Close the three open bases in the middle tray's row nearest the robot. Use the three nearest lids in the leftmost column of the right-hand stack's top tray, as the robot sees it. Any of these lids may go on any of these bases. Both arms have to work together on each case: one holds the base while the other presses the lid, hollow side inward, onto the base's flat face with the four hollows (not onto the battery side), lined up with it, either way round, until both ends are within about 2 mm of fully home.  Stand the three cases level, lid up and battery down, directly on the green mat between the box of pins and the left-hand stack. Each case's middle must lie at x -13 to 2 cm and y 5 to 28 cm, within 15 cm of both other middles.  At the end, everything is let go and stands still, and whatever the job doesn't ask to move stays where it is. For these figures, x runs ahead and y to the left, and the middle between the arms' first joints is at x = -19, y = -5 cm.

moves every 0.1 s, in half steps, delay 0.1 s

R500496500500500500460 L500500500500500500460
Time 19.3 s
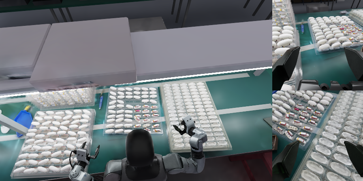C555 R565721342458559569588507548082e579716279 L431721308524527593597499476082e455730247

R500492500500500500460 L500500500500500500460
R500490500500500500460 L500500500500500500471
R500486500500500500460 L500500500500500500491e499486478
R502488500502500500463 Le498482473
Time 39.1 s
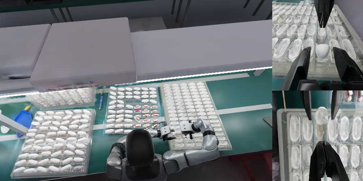C555 R574739329457590499498501600000e583675290 L562742328595530504505499400040e476721308

L500500500500500500488
L500500502500500500488
L500500502500500500488
L500500502500500500488
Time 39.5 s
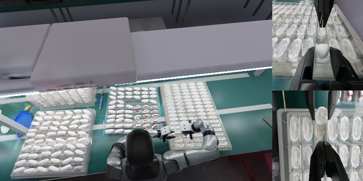C555 R574739329457590499498501600000e583675290 L562742328595530504504499400025e476721308

L500498500500500500488
L500498500500500500488
L500498500500500500494
L500498500500500500494
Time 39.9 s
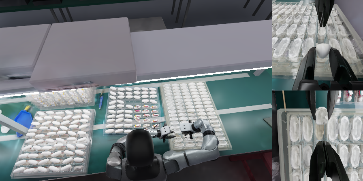C555 R574739329457590499498501600000e583675290 L562742328595530504504499400022e476721308

L500494500500500500494
L500488500500500500504
L500480500
L498472502
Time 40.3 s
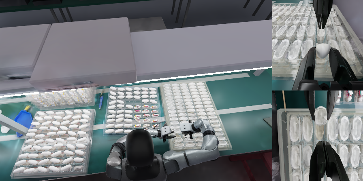C555 R574739329457590499498501600000e583675290 L563741328595530503504499400022e476721308

L498478502
L498476502
L498474502
L497468504
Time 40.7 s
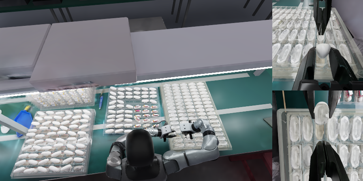C555 R574739329457590499498501600000e583675290 L563737328595530503503500400022e476719310

L498474502
L498486502
L497496504
L497500504
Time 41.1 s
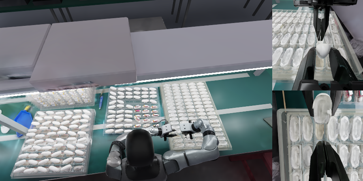C555 R574739329457590499498501600000e583675290 L563733328595530503503499400022e475718311

L497500504
L497500504
L497500504
L499500504
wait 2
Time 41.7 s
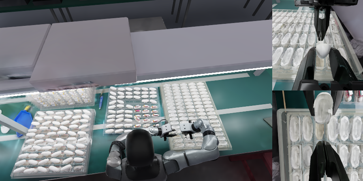C555 R574739329457590499498501600000e583675290 L562733328595530503504499400022e475718311

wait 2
L497500504502500500500e498500502
L488498512508500499500e490500502
L474496526518498501500e477500503
L458494538528498500500e463500502
L445490544538498500500e453500501
L434490548548500503500e443498499
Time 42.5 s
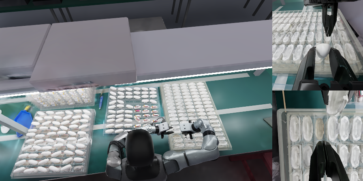C555 R574739329457590499498501600000e583675290 L557733334595531509506509401022e470717311

L422488546555502509500e436494496
L413488541561506514500e431490491
L403490535566508520500e423488486
L397492526571512527500e422482480
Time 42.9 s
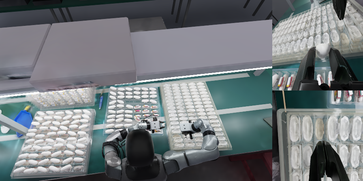C555 R574739329457590499498501600000e583675290 L542732343593533518504539408022e459716310

L392498518571514537500e421476475
L388504507570518545500e422472470
L385510498569520553500e425468462
L382516494565522561500e430464457
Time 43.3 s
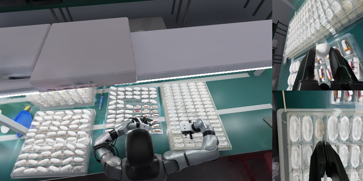C555 R574739329457590499498501600000e583675290 L521733346585545527484571431022e445711306

L380520489560522568500e436458456
L379524487555520573500e445456453
L379524485549520574500e451456450
L381522485543518576500e459458451
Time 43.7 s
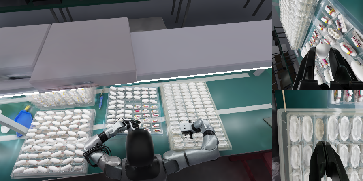C555 R574739329457590499498501600000e583675290 L500736345566566537447575461022e434704298

L385518486537516573500e467458454
L391514487530512567500e474460458
L403510489525510561500e480464462
L418506491518508551500e487472470
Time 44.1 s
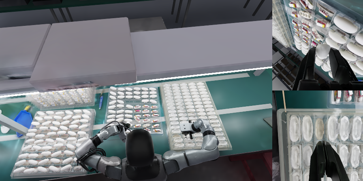C555 R574739329457590499498501600000e583675290 L480738342540579547417553482022e428696290

L436504492514506541500e492480476
L456504495508502528500e494488485
L474504498504500515500e497494491
L484504500501498508500
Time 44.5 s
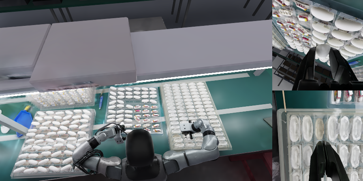C555 R574739329457590499498501600000e583675290 L472738341525582552407535489022e426693286

L488504500
L488504500
L490502502
L490502502
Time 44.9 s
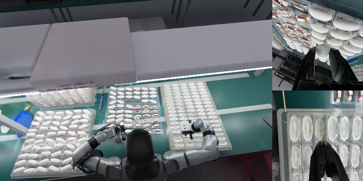C555 R574739329457590499498501600000e583675290 L471738341524582552407534489022e426693286

L492502501
L494502501
L494502501
L496502501
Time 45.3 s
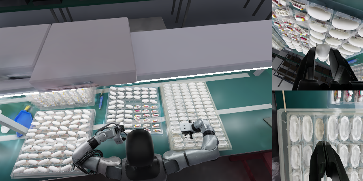C555 R574739329457590499498501600000e583675290 L470739341523582552406533489022e426693286

hold
hold
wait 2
R474500508503484496540
R447500514507468493540
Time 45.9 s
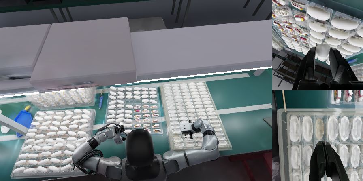C555 R573739329457590498497500600005e583675290 L470739341522582552406533489023e426692286

R427500517510458489536
R423500516512456488517
R422500518512456488505
R422500518512454486500
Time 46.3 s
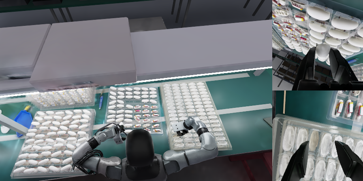C555 R562738332463593494474496597046e583676292 L470739341522582552406533489023e426693286

R422500518512454486500
R422498518514454486500
R424500520514456488500
R424502520514456488500
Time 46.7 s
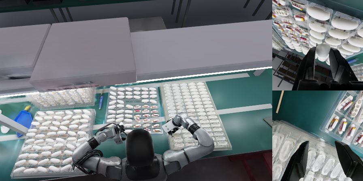C555 R548739335472596492449492586046e581679299 L470739341522582552406533489023e426693286

R424510519514456486500
R425516517516454486500
R427522517516454486500
R429528515514456486500
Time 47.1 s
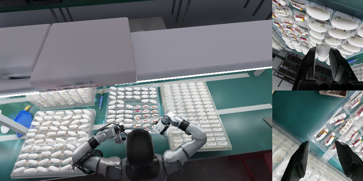C555 R534741337480598492427491568046e576684309 L470739341522582552406533489023e426693286

R429530515514456486500
R430530517516458486500
R428528519516456486500
R426528519516456486500
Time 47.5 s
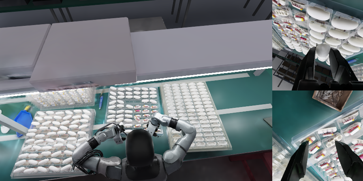C555 R521747339488599494411492546046e566689318 L470739341522582552406533489023e426693286

R453516515511470492500e447498528
R461514516511474492500e452494521
R462514512511474492500
R450518508509472493500
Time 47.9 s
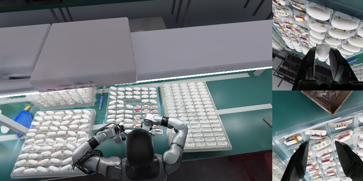C555 R512751341495600499404496528046e556690323 L470739341522582552406533489023e426693286

R470508511509482495500
R474504512509484497500
R474502510509484497500
R469504507507482497500
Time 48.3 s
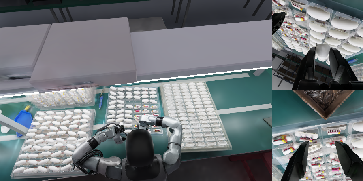C555 R507754341498600501402498518046e550692325 L470739341522582552406533489023e426693286

R474502508507484497500
R478500509507486497500
R480500509506488499500
R479500507506488499500
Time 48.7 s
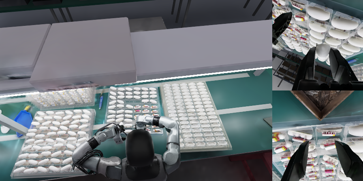C555 R503755342500600502401500510046e545693325 L470739341522582552406533489023e426693286

R479498507506488499500
R479496505506490499500
R485496506506492499500
R489494504504494501500
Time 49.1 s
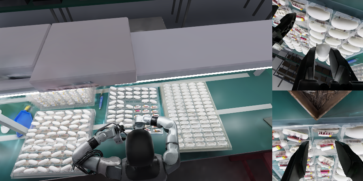C555 R501756342500600503400500506046e543693326 L470739341522582552406533489023e426693286

R491494505504496501500
R491492505
R491492505
R490492502
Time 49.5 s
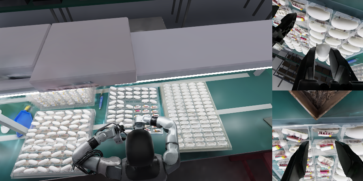C555 R501756343501600504400500505046e542693326 L470739341522582552406533489023e426693286

R494494501
R496498501
hold
hold
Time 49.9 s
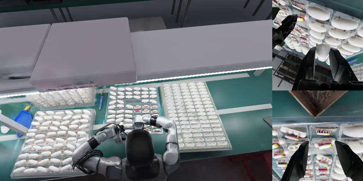C555 R500755343500600505400500504046e542693326 L470739341522582552406533489023e426693286

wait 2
R498512502504510499500
R495522505508520499500
R495530505508520499500
R498530502504514499500
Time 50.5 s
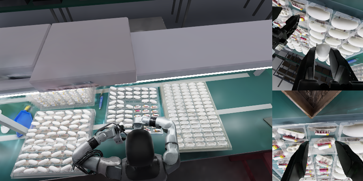C555 R499757343501600508401500510046e541694325 L470739341522582552406533489023e426693286

R500522502502508500500
R504518503
R504518501
R504518501
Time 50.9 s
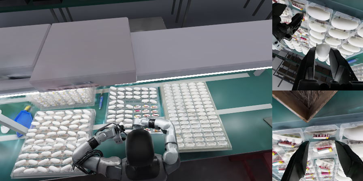C555 R499761344501600510401500514046e540697325 L470739341522582552406533489023e426693286

R502518498
R502518498
R503514496
R502512498
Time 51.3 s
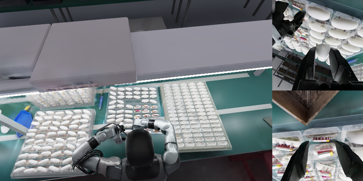C555 R499763344501600510401499515046e539698325 L470739341522582552406533489023e426693286

R502512498
R504512499
R505508497
R505506497
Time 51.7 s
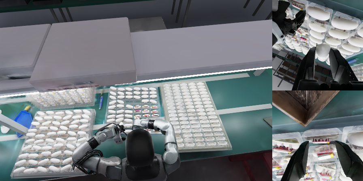C555 R499764344501599510401499515046e539699325 L470739341522582552406533489023e426693286

R503504496
R503504496
R502504498
R502504498
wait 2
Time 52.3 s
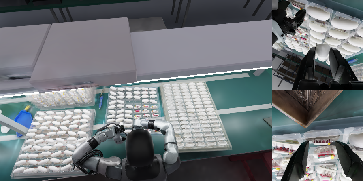C555 R499765344501600510401500515046e539699324 L470739341522582552406533489023e426693286

hold
hold
R500502500
R500504500
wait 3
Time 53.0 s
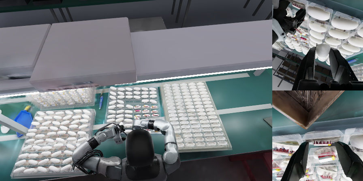C555 R499765343501600509401500515046e539699324 L470739341522582552406533489023e426693286

hold
R500500500500500500492
R500500500500500500492
R500500500500500500484
R500500500500500500484
R500500500500500500484
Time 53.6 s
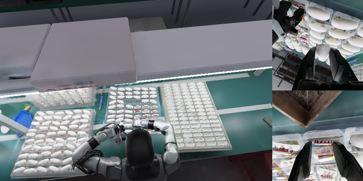C555 R499765344501599510401500516034e539699324 L470739341522582552406533489023e426693286

R500500498500500500484
R500500498500500500492
R500500498500500500492
R500494500498500500492
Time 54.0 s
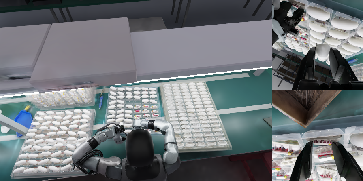C555 R499765344501599511401499516032e539699324 L470739341522582552406533489023e426693286

R500490500
R500474500
R498460502
R496446501
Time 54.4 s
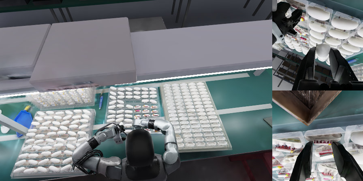C555 R500763344502600510401501516032e539698325 L470739341522582552406533489023e426693286

R494442501
R494458499
R494478499
R494490501
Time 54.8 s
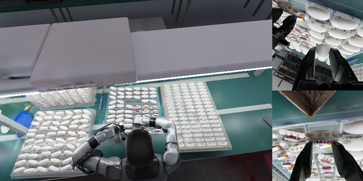C555 R500756344502600509401501515032e541694326 L470739341522582552406533489023e426693286

R495492505
R495492505
R495492505
R497494506
R497496504
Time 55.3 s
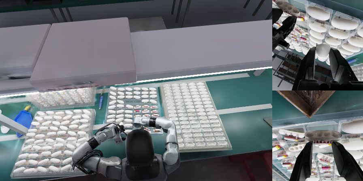C555 R499755344502600509401500515032e541694326 L470739341522582552406533489023e426693286

hold
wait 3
R496500499493510505490
R490498496484522512490
R487498494475530516490
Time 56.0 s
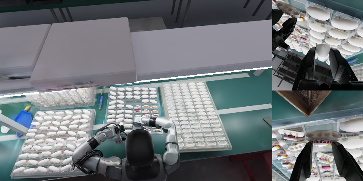C555 R499755344500600507402499518032e541694326 L470739341522582552406533489023e426693286

R485500492473534518490
R483500491473534518490
R483498491473534518490
R483498493473534520490
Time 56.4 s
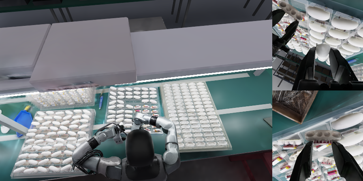C555 R496754343490599494408493538032e542696325 L470739341522582552406533489023e426693286

R483498493473534520490
R483498493473532520490
R483496493473532518490
R481496491473532518490e504506499
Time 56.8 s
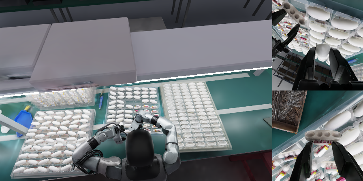C555 R494754343477596482418491557032e542698325 L470739341522582552406533489023e426693286

R481496491473534518490
R483498491473534520490
R485500494473534518490
R483496495475534518490
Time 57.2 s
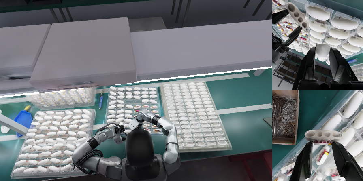C555 R491753342463589473432493573032e543700324 L470739341522582552406533489023e426693286

R483496495475534518490
R483496493473534520490
R481494495473532520490
R475496494473532520490
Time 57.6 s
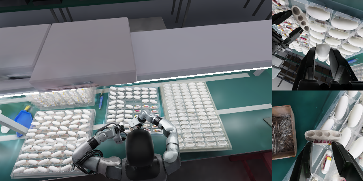C555 R488753341448580470449499586032e545703323 L470739341522582552406533489023e426693286

R473498494475534518490
R465500490473534520490
R459500488475532520490
R455502489475530520490
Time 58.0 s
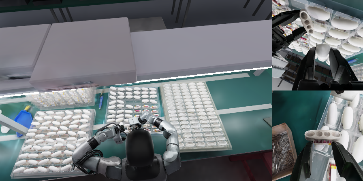C555 R484753340433569471467508594032e546707321 L470739341522582552406533489023e426693286

R457502489475532518490
R459494492477526515490
R464486494482522513490
R466470495488512510490
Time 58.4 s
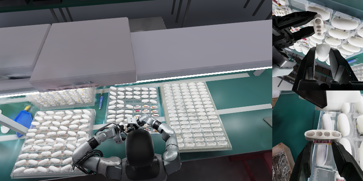C555 R477753340422558476484519597032e544710320 L470739341522582552406533489023e426693286

R472460496493506507490
R481470495
R489484494
R495496493
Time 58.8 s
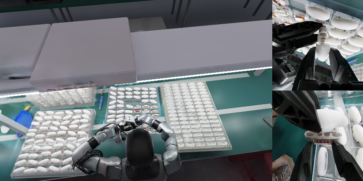C555 R474748340419555478488522597032e543709320 L470739341522582552406533489023e426693286

R495496493
R495498493
R495498493
R495498493
R497498493
R499500496
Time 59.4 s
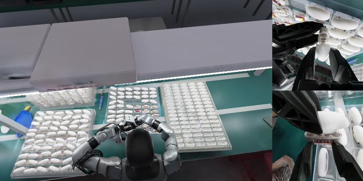C555 R473748340419554477488522597032e543709320 L470739341522582552406533489023e426693286

hold
hold
hold
L501502496492500497500
L501506494486498496500
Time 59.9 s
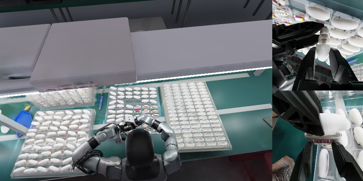C555 R473748340419554477487522597032e543709320 L470739341522582552406533489023e426693286

L501504494486498496500
L505508495492500499500
L505508495
L507510497
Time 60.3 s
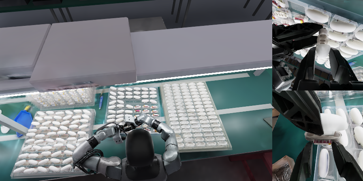C555 R473748339419554477487522597032e543709320 L470740340523585548407533486023e426693287

L502510498
L504510499
L505508497
L507506497
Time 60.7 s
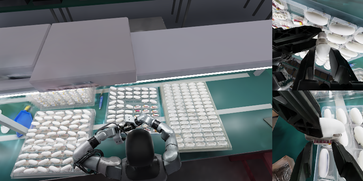C555 R473748339419554477487522597032e543709320 L470741340522585547407533485023e426693287

L506502499
L504500501
hold
hold
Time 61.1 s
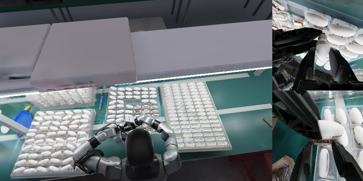C555 R473748340419554477487522597032e543709320 L470742340523585547407533485023e426694287

hold
L504500501
L506500501
L506500499
L504504499
L505506495
L505508493
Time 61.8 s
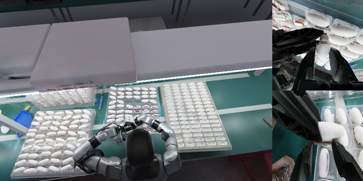C555 R473748339419554477487523597032e543709320 L471742340523585548407533486023e426694288

L503508492
L504510490
L505512491
R498496502 L503506494
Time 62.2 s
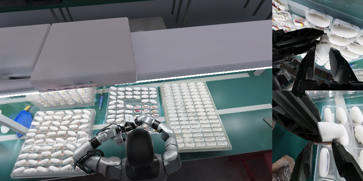C555 R473748339419554477487523597032e543709320 L471743340522584549407533485023e426695287

R498496502 L500500498
R498496500
R498496500
R498496500
